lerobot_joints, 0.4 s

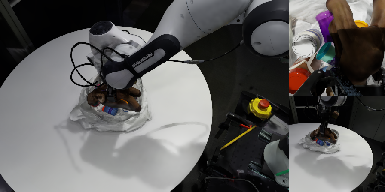R joints -2 41 10 -95 -9 136 -19, 674 93 96, -2 1 -100, -51 86 2, 53. Camera 304 468 866, 28 -47 -84, -86 -51 0
{"j1.pos": -1.7, "j2.pos": 41.1, "j3.pos": 10.5, "j4.pos": -95.2, "j5.pos": -8.7, "j6.pos": 135.9, "j7.pos": -18.8, "grip.pos": 60}

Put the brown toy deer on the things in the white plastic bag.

{"j1.pos": -0.7, "j2.pos": 41.7, "j3.pos": 9.4, "j4.pos": -94.9, "j5.pos": -9.3, "j6.pos": 137.0, "j7.pos": -17.7, "grip.pos": 97}
